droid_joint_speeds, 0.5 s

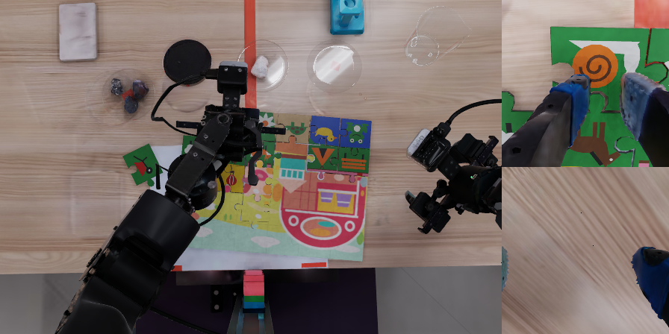R joints 27 71 -67 86 47 23 -27, 226 -266 77, 21 23 -95, 76 -64 1, 66. L joints -29 1 41 48 -27 26 53, 329 28 20, 27 -4 -96, -9 -100 1, 16. Camera 160 3 848, 11 0 -99, -2 -100 0

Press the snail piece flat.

[0.00, 0.00, 0.00, 0.00, 0.00, 0.00, 0.00, 0.30, -0.06, 0.02, 0.08, -0.14, -0.12, 0.02, -0.04, 0.96]
